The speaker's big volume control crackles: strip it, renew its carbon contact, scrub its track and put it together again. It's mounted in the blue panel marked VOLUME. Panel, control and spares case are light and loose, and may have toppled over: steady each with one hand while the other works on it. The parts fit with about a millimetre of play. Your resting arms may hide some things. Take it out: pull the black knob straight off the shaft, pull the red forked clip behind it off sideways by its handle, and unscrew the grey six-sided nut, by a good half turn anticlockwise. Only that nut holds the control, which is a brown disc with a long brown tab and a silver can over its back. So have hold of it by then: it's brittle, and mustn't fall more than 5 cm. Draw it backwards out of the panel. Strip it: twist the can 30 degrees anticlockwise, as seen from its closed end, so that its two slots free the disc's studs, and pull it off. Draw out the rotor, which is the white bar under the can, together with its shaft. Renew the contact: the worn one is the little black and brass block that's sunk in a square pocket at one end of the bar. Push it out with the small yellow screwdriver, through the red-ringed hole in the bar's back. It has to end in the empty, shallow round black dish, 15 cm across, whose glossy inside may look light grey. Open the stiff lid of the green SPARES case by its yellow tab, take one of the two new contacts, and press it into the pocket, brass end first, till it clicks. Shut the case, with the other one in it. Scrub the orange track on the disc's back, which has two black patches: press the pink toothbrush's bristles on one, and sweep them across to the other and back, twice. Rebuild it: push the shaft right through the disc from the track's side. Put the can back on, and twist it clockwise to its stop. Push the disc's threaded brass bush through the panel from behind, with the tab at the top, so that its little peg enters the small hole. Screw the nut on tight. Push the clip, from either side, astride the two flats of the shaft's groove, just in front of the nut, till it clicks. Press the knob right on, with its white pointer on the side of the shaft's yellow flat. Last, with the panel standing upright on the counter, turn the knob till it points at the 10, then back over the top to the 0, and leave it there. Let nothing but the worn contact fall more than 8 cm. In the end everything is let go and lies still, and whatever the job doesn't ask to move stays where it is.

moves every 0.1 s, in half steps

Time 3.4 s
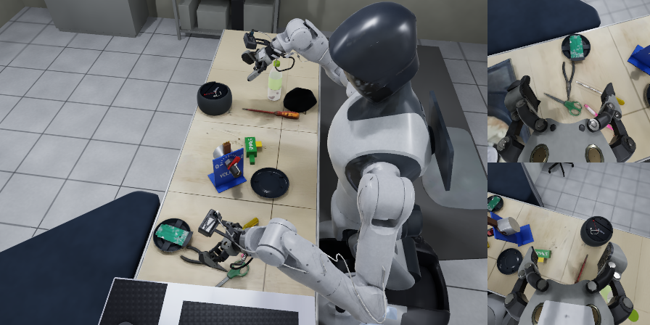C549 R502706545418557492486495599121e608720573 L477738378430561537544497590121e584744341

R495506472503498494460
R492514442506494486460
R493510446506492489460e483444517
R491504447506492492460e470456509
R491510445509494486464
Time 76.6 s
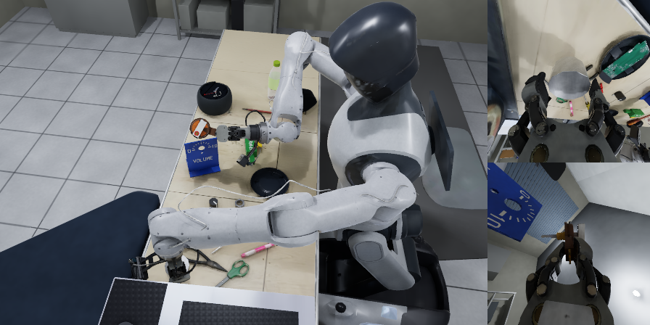C549 R476719476402489485519435426015e554681546 L454758365496600509470490595077e530673359

R500504503 L497538470492504497490
L498536486
L499534490499502499490
Re504520510 L499524493
Re505526514 L499520499
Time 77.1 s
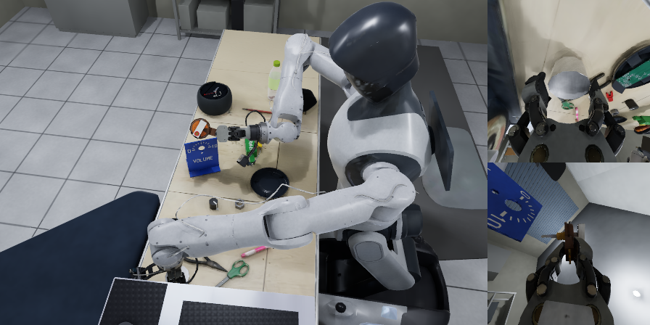C549 R476719476402489484519435426015e555684547 L454766361498600506471493595077e528679361

L499516501
L499516501
L499510501
Re504520510 L499510501
Re505524511 L497510503
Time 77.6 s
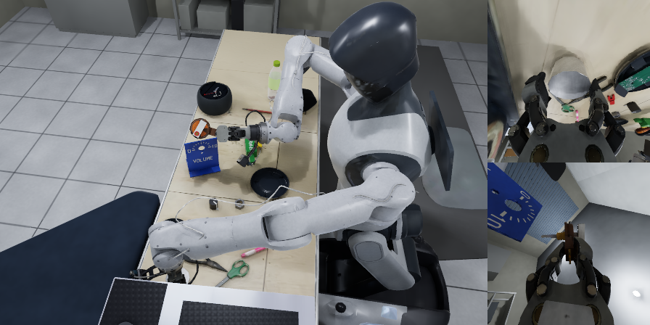C549 R476719476402489484519435426015e556687549 L454769361498600506471493595077e528681361

L499512501
L499510501
L499506501
Re501510504
Re501510504 L497500503499502501519
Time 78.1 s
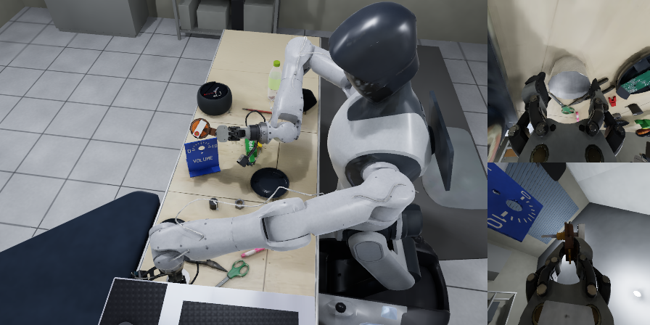C549 R476720476402489485519435426015e557689550 L454771361497600506471493595078e528682362

L497500503499502501519
L499500501499502499516
L500500500
hold
hold
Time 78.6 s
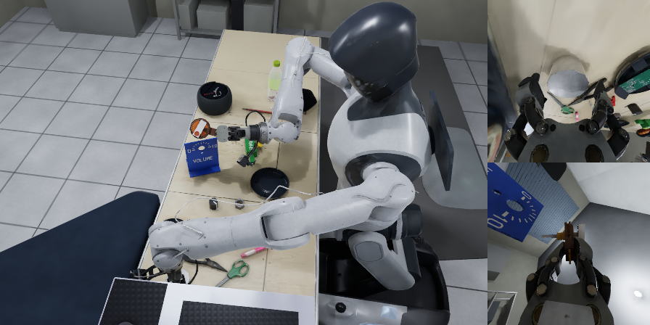C549 R476720476402490485518435426015e557689551 L453770362498600506472494596095e528682362

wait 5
R512500486499486496490 L501472499
R526500472495470491490 L501444499
R532496473496466490490 L508432514507494502484
R530496477496470490490 L519440532511488500484
R517496489497482494490 L515462527510492499490
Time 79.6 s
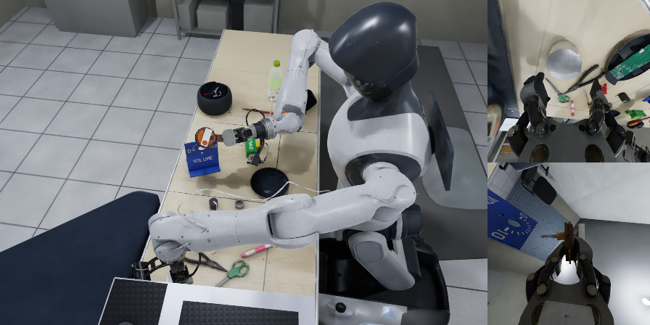C549 R482720469408496462530431435015e563685557 L457759365499600509467491594080e531673358

R517500492499484496490 L517472539513492499500
R522502488499480493490 L531478553517486498500
R524502488497478491490 L534474559520486498500
R526504492496478493490e533502526 L534474559518486496500
R528510495497478491490e535504528 L534474559520484495500
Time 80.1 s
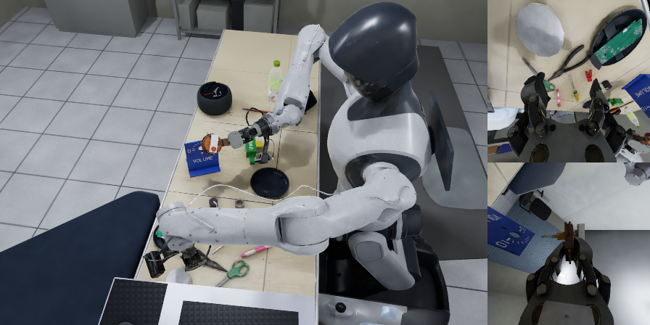C549 R488722465417502444538427443015e570684563 L465754379500597523455480587080e536668352

R528512498497480489490 L534474562520486495500e524500464
R530512502497480491490 L534474559519488493500e521504467
R532514505497480491490 L534474562519490493500
R532522508499480490490 L534476562519488493500
R535522511497478491490 L534474562519492493500
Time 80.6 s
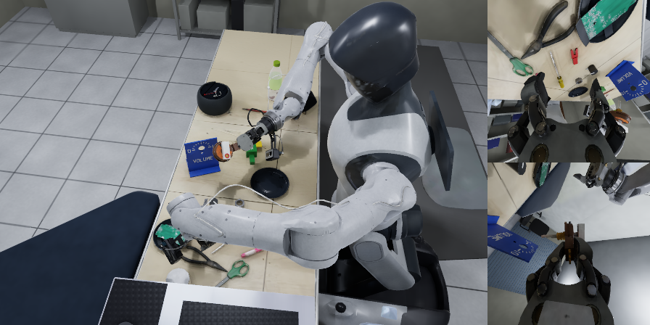C549 R497726464431507428542423452015e578684568 L474748394503592538444470577080e540668345

R536526515499480490490 L537474562519496491500
R535528519499482490490 L537474562519496491500
R538528519497480489490 L537474559517500492500
R539532524499480487490 L537474559516504490500e503488503
R538530525499480490490 L535474560516504490500e500486508
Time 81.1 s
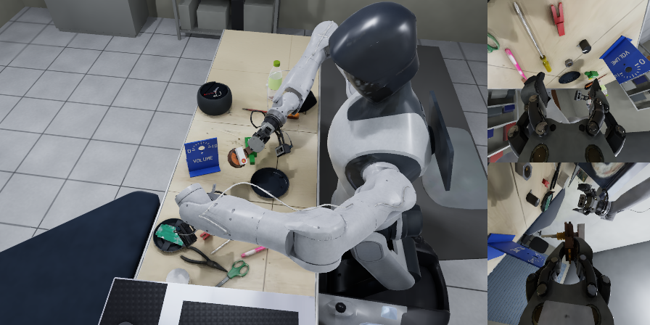C549 R508734467449513415543418462015e587686572 L484742410511585552440464572080e542667344

R538530522499480490490 L535476557516506490500
R538532522500482489490 L535478557517510492500
R539532521500480489490e524516510 L537476562517510492500
R521518513499490493490e514514506 L539476562517512492500
R501504507 L539476562517516492500e488490522
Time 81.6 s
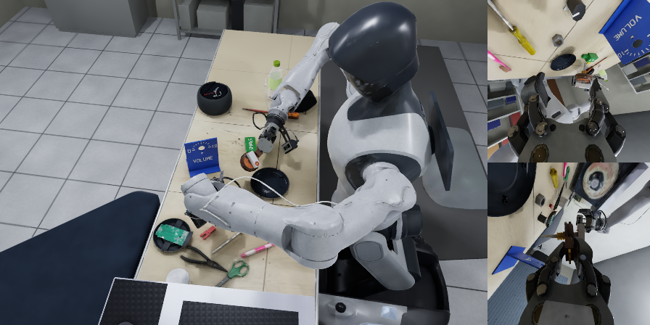C549 R516741471463517409541415467015e592688574 L494736425523575562444458571080e540667346

L537478559517516492500e487488527
L534480556516516493500
L534478556517516495500
L533478555517514495500
L522486534511508495500
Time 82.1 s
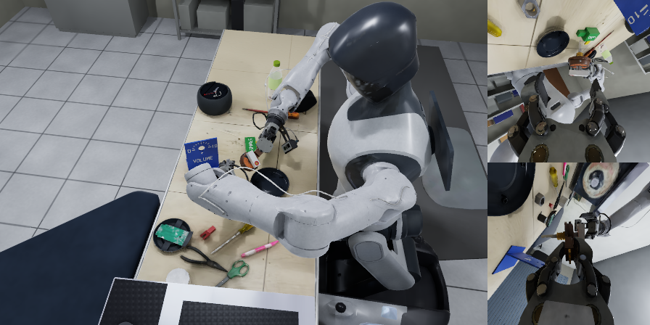C549 R516741471462516409541415468015e592688575 L502731438536564568451451572080e537666351

L518490527510506496500
L516488529510506496500
L518488527509508497500
L514490523507506499500
L509490519507504499500
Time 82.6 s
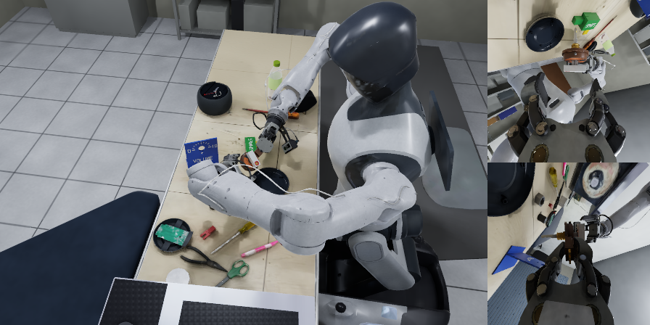C549 R516741471462516409541415468015e592688575 L506729444541558570453447571080e535667353

L510492516506504497500
L507494513
L504494513504502499500
L504492513
L505494511506502500500
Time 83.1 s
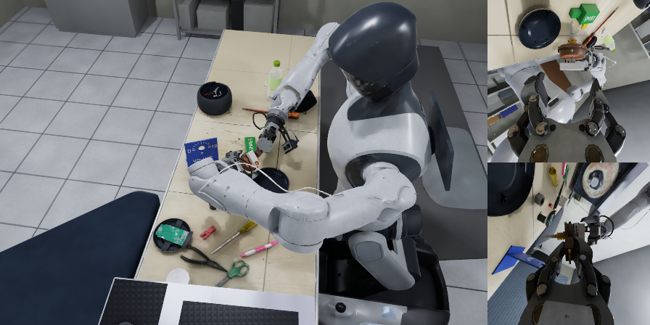C549 R516741471462516409541415468015e592688575 L508727447543555571454445570080e534668354

L504494510
L503496506
L501496504
hold
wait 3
L503510509503494494500
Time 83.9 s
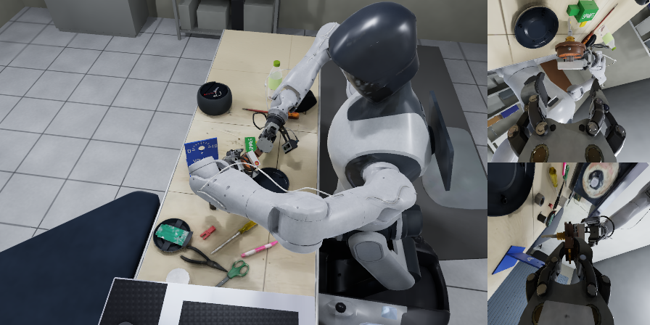C549 R516741471462516409541415468015e592688575 L508727448543554572454444569080e534668354

L505520520506490489500
L514526523504494493500
L516524526
L519518526
L518518524
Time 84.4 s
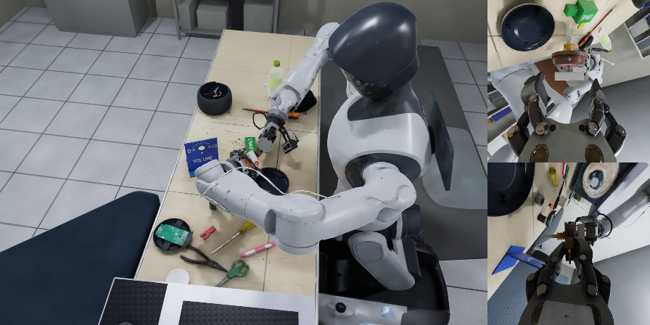C549 R516741471462516409541415468015e592688575 L511733454542551575449445566080e533672355

L514514520
L511512517
L505506509
L503502503
L500500500500500500460
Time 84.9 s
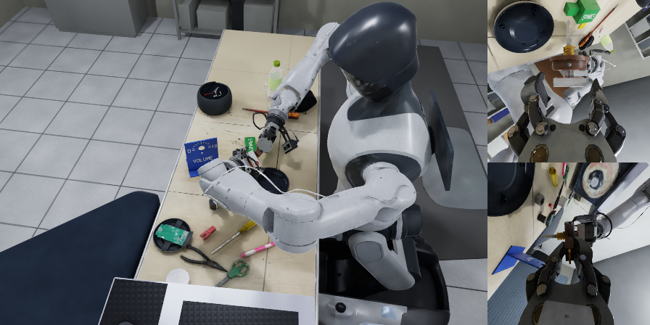C549 R516741471462516409541415468015e592688575 L513734457543550575449445566073e532672356

L500500500500500500460
L500500500500500500460
L500500500500500500460
L500500500500500500460
L500500500500500500460
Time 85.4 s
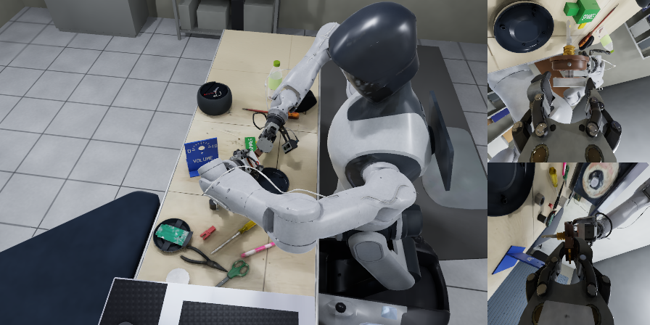C549 R516741471462516409541415468015e592688575 L513734457543550575449445566061e532672356

L506486492
L512470486
R497502503 L513462482
R497502503 L515460481
R497502503 L516460482
